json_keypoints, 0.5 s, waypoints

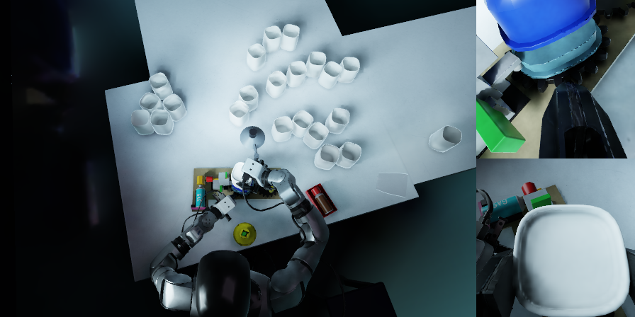R 364 -38 161, 31 70 -65, 92 -40 0, 73. L 315 -1 20, 65 -59 -47, -74 -64 -23, 0. Camera 77 -22 1150, 33 0 -94, -1 -100 0
{"right": {"points": [327.1, -121.5, 239.0, 321.7, -19.1, 161.5, 406.4, -56.3, 161.5]}, "left": {"points": [236.3, 69.7, 76.1, 307.5, -7.5, 17.2, 322.3, 5.2, 21.8]}}

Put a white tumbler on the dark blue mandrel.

{"right": {"points": [326.8, -121.4, 227.5, 341.2, -27.6, 149.7, 388.0, -48.5, 150.0]}, "left": {"points": [237.1, 70.0, 76.9, 308.1, -7.5, 18.2, 322.9, 5.2, 22.8]}}
